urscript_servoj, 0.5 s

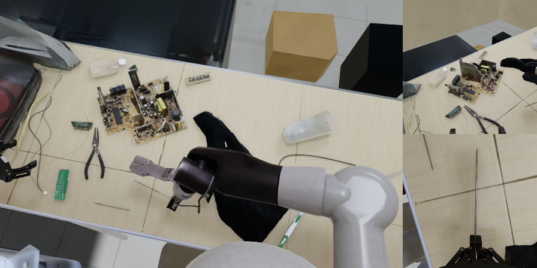R joints 90 -6 -107 -82 114 58 -16, 276 178 44, -7 24 -97, 97 -20 -12, 1. L joints 73 49 -84 -97 -48 19 -71, 264 538 251, 73 -39 -55, -49 -87 -4, 69. Camera 116 61 1036, 35 8 -93, 22 -98 0
servoj([1.5693, -0.1133, -1.8712, -1.4280, 1.9938, 1.0081, -0.2752]) # right
rq_move(250) # right
servoj([1.2821, 0.8504, -1.4692, -1.7004, -0.8294, 0.3265, -1.2444]) # left
rq_move(0) # left

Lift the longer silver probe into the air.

servoj([1.5573, 0.0809, -1.7830, -1.4566, 1.9243, 0.8936, 0.0690]) # right
rq_move(255) # right
